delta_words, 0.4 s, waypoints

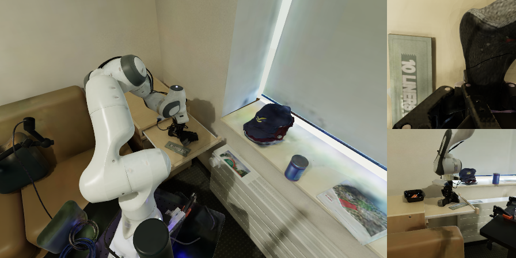R -87 953 930, 0 100 0, 42 0 91, 27. Camera 938, 0 70 72, 100 0 0

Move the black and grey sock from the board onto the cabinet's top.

R left 32 up 72 away 20 tipaway 0 close 26
